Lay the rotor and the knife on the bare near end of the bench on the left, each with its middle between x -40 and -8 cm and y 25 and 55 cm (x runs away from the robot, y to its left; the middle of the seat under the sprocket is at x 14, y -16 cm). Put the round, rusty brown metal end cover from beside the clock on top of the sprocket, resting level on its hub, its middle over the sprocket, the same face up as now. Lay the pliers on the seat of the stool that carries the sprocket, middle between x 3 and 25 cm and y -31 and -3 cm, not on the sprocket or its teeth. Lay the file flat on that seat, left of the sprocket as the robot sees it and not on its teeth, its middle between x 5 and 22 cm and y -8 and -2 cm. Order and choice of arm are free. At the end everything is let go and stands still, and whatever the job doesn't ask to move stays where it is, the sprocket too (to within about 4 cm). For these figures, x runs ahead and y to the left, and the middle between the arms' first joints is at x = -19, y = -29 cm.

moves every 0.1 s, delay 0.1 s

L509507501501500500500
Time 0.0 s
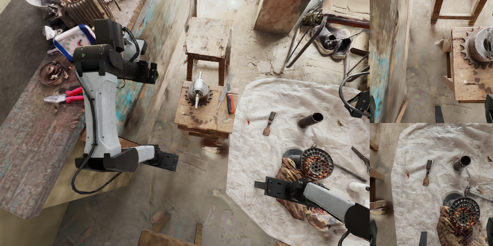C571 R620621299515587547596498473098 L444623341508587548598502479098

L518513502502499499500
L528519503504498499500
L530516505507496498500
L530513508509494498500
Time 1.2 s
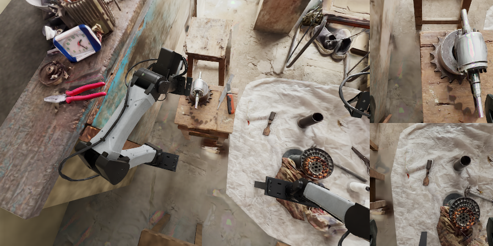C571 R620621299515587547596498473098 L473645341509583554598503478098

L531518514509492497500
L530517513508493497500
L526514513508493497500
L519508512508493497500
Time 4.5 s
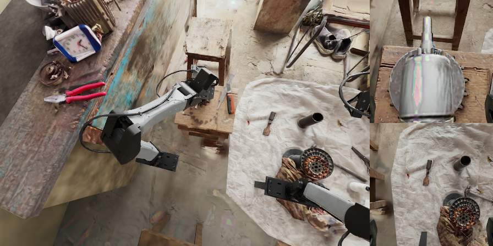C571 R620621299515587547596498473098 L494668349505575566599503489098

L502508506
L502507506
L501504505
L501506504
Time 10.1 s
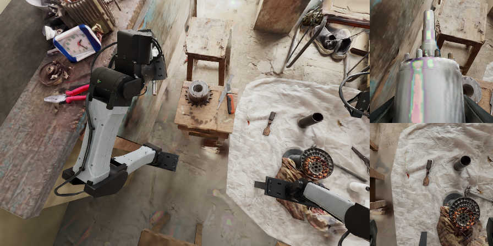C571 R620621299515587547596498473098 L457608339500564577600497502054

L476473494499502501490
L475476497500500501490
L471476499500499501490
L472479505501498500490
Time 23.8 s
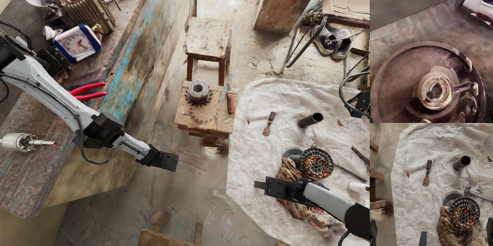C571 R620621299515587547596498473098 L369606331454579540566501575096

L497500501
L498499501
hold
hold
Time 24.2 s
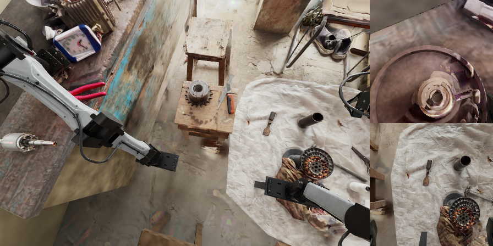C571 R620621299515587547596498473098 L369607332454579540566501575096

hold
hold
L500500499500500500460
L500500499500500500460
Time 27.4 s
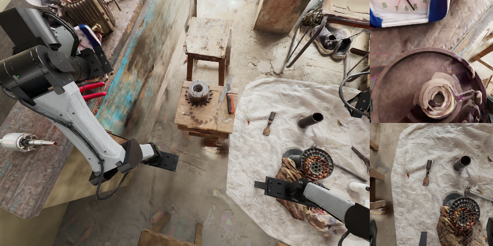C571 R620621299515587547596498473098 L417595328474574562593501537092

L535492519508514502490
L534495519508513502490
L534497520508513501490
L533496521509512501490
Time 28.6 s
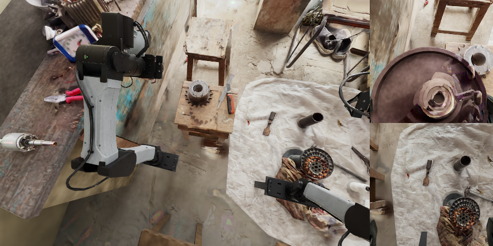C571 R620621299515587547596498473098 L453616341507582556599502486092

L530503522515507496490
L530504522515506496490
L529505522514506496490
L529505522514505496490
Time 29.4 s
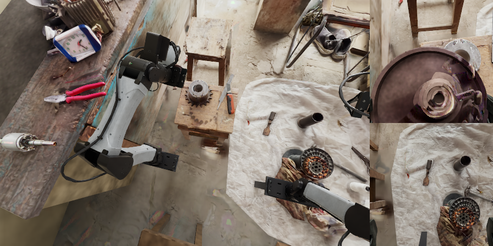C571 R620621299515587547596498473098 L471636346517583553594502467092

L533512526512506495490
L534514526511506495490
L533515525511507495490
L533514525511507494490
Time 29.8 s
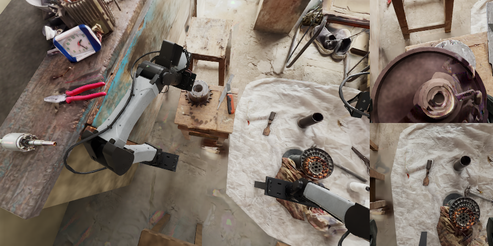C571 R620621299515587547596498473098 L479647349520584551592502460092

L533515524511507494490
L533516523511507494490
L533517522511507494490
L531517522511507494490
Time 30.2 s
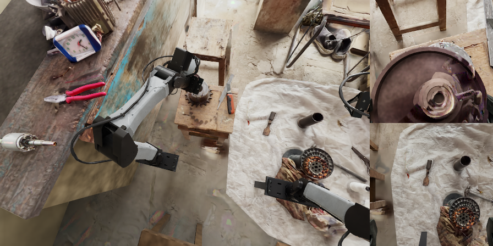C571 R620621299515587547596498473098 L487659352523584549589502454092

L526514521511506494490
L523511520511505494490
L518500518512503493490
L515496517512502493490
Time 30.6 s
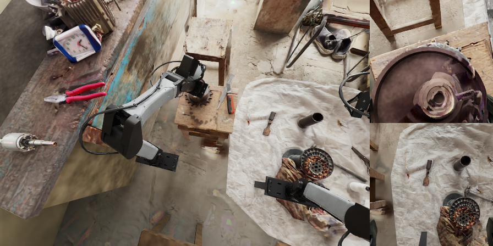C571 R620621299515587547596498473098 L491671354525585547587502450092

L513495516511501493490
L512492515510501494490
L510495511508501495490
L508495508507501496490
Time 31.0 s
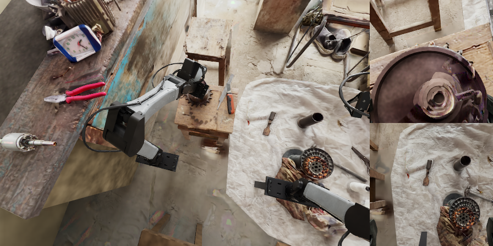C571 R620621299515587547596498473098 L492674355526584548586502450092

L508493507507501496490
L507493507506501496490
L506493507506501497490
L506494506505501497490
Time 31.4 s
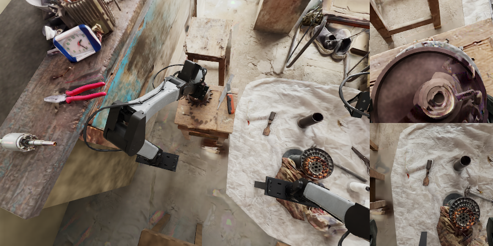C571 R620621299515587547596498473098 L492676354526584547586502449092

L505497505504501498490
L504499504503501498490
L503500503503501498490
L504500503503501498490
L503500503503501498490
L503499503503501498490
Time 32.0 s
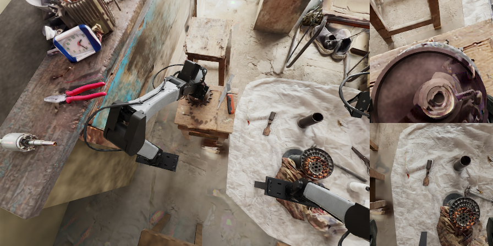C571 R620621299515587547596498473098 L493676355526584548586502449092

L503499502503501498490
L503499502503501498490
L503499502503501499490
L502499502
L502499501
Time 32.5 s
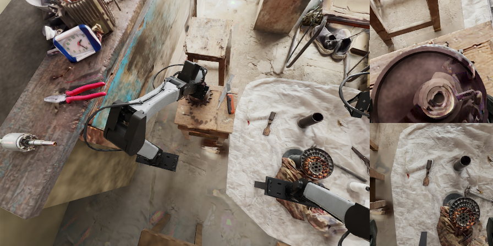C571 R620621299515587547596498473098 L493676355527583549586502449092

L501499500
L501499500
hold
hold
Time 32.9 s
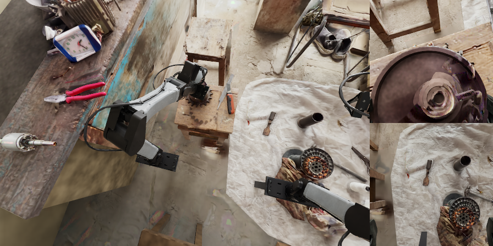C571 R620621299515587547596498473098 L493676355527583549586502449092

L500499500500500500514
L500499500500500500507
L500499500500500500506
L499500498
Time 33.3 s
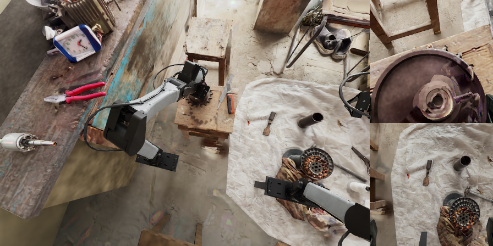C571 R620621299515587547596498473098 L494676356528582550586502448096

L497501498
L497501497
L498488497
L498476497498498501500
L505460490499494500500
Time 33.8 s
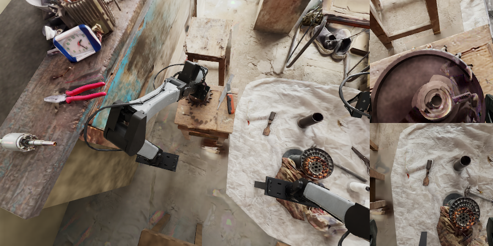C571 R620621299515587547596498473098 L494675356528582550586503448096

L512449483500490500500
L516461471499486500500
L515478466497482501500
L513497465495478503500
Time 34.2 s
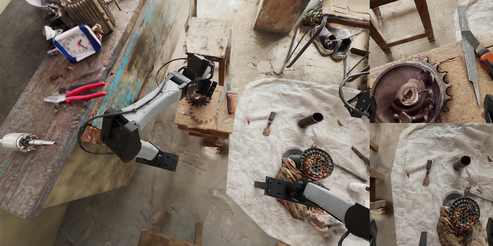C571 R620621299515587547596498473098 L502661350529580553587501451096

L514503469495476503500
L519502477497475502500
L522504483498475503500
L524507489498475503500
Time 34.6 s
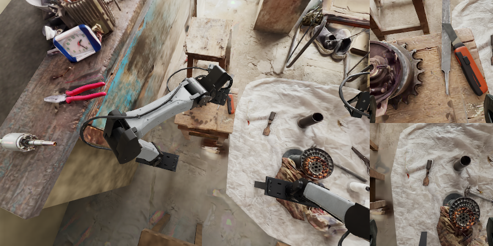C571 R620621299515587547596498473098 L512659338521582553593500463096

L525507492499475504500
L526508495499476504500
L526509497499477504500
L523519497499479504500
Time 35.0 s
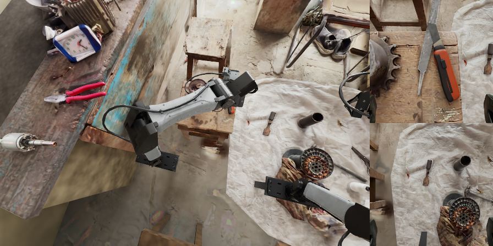C571 R620621299515587547596498473098 L526659334513583555598498479096

L519527498499480505500
L510536498500483506500
L503537500500486506500
L497532501501489505500
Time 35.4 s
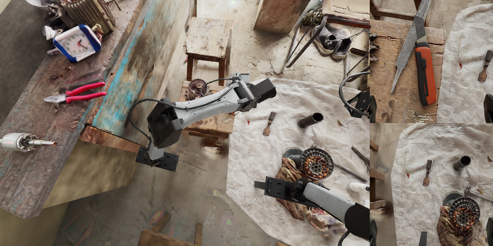C571 R620621299515587547596498473098 L536666331505584554600498493096

L495526503502492504500
L495524504502494504500
L494526503502495505500
L493528503501496506500
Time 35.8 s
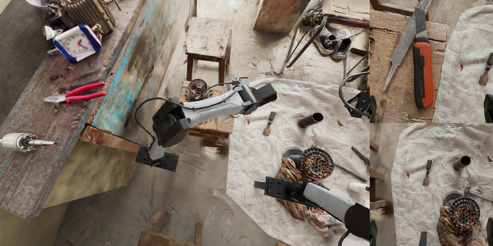C571 R620621299515587547596498473098 L537671331503584555600498499096

L492525502501496506500
L491522502501497506500
L491521502501497505500
L491522502501497506500
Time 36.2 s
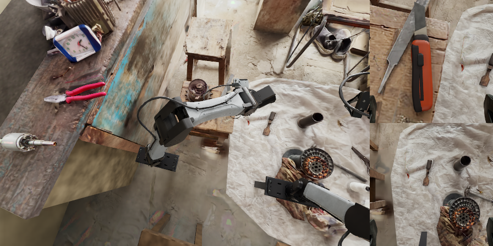C571 R620621299515587547596498473098 L537674331502584555600498500096

L491523502501497506500
L491522502501497506500
L490520501501497506500
L490517501501497506500
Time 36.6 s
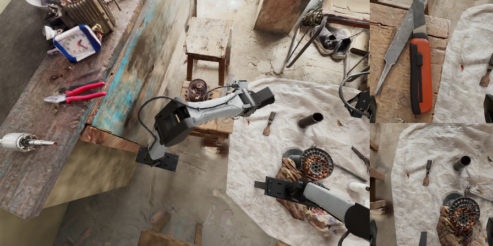C571 R620621299515587547596498473098 L537677331502584555600497500096

L490515501501497506500
L490515501501497506500
L489515501501497507500
L491514501500498506500
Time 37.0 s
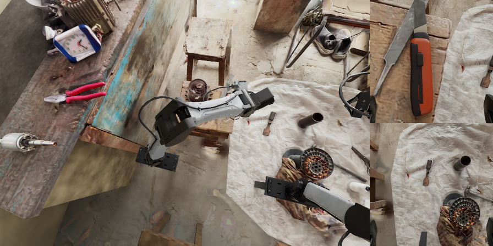C571 R620621299515587547596498473098 L537678331501583555600498501096

L493509500500498504500
L495503500
L496499500
L498499500
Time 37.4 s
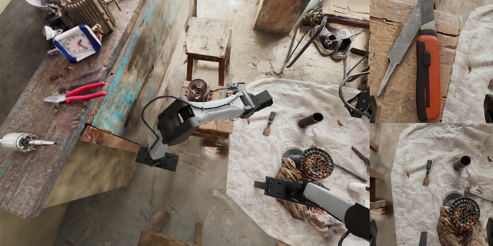C571 R620621299515587547596498473098 L535681332497583555600502503096

hold
hold
hold
hold
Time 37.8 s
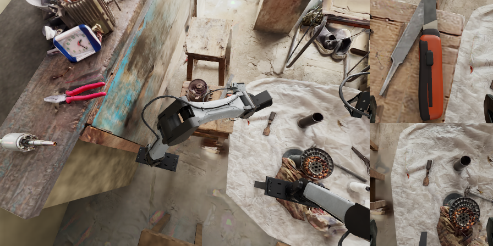C571 R620621299515587547596498473098 L535681331496583555600503503096

L500508505500500500462
L500517509500500500462
L500517509500501500478
L500521510
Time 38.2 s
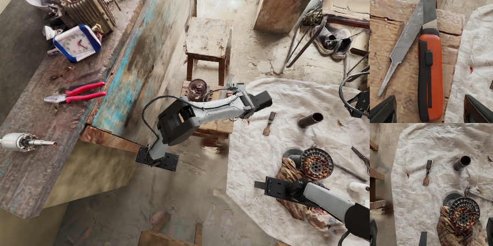C571 R620621299515587547596498473098 L535683332496583555600503503061

L501519511
L503518511
L503517509
L503515507
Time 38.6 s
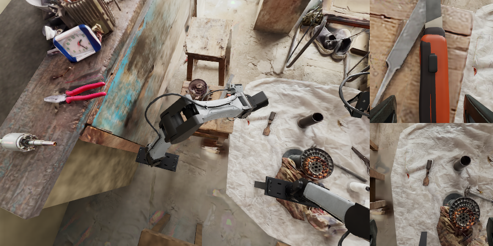C571 R620621299515587547596498473098 L534688334495583555600504504060

L504513506
L504512506
L503512506
L502513506
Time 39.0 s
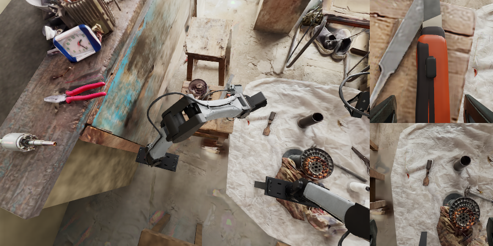C571 R620621299515587547596498473098 L534691335495583556600503503060

L502512505
L502509504
L502506502
L502504502
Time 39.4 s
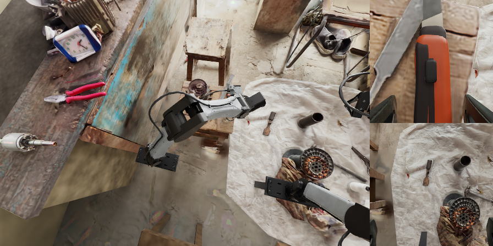C571 R620621299515587547596498473098 L534693336495583556600503503060

L502504502
L501504501
L501504500
L500503499
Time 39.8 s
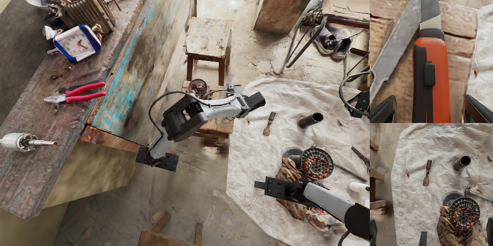C571 R620621299515587547596498473098 L534694337496583556600503503060

hold
hold
hold
hold
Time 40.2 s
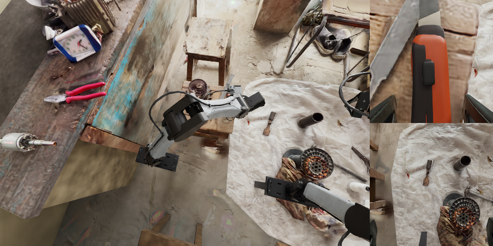C571 R620621299515587547596498473098 L534695337497583555600503502060

L500499500500499500460
L500499500500499500460
L500499500500499500460
L500499500500499500470
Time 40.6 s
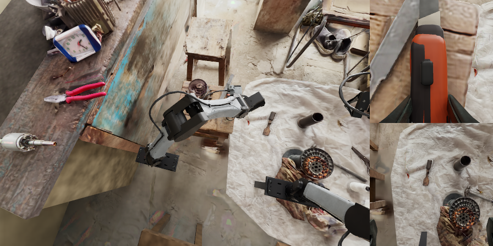C571 R620621299515587547596498473098 L535695337497583555600503502031

L500499500500499500470
L500499500500499500470
hold
hold
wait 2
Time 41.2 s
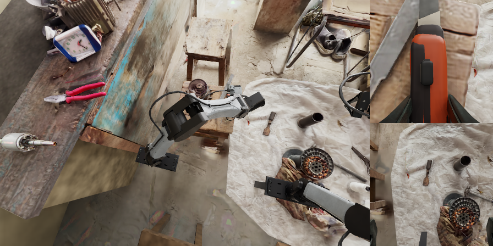C571 R620621299515587547596498473098 L535695337497583555600502502031

L499487501
L497475500
L489457500
L481441501502501498490
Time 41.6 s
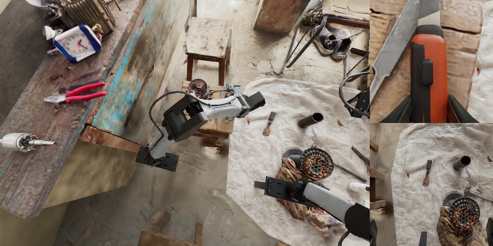C571 R620621299515587547596498473098 L533694336494584554600505502031

L471428501504501496490
L464422501505501496490
L457429498504502498490
L452440496503503500490
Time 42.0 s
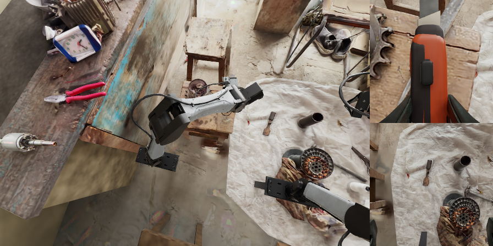C571 R620621299515587547596498473098 L526676337496583556600501504031

L448448494502503502490
L447449494502504502490
L449448494503504501490
L449448493503505501490
